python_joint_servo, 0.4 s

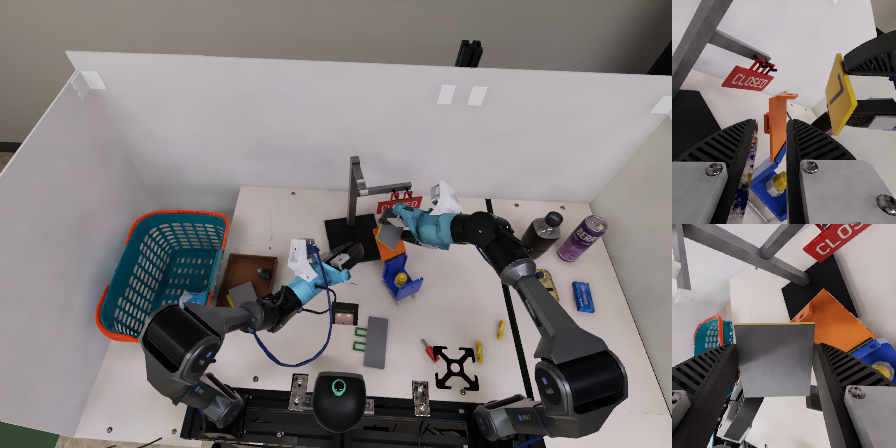R joints 17 83 -72 34 45 18, 357 -68 231, 47 57 -67, -7 -74 -67, 61. L joints -35 89 -25 12 -54 -49, 331 22 172, 73 -67 -9, -46 -58 67, 22. Camera -142 44 952, 57 2 -82, 6 -100 1
right.servo_j([0.296, 1.454, -1.249, 0.593, 0.792, 0.315])
right.gripper.move(0.061)
left.servo_j([-0.615, 1.555, -0.443, 0.208, -0.945, -0.848])
left.gripper.move(0.022)

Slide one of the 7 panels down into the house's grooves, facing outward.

right.servo_j([0.296, 1.452, -1.250, 0.593, 0.792, 0.317])
right.gripper.move(0.020)
left.servo_j([-0.755, 1.491, -0.503, 0.038, -0.814, -0.766])
left.gripper.move(0.021)
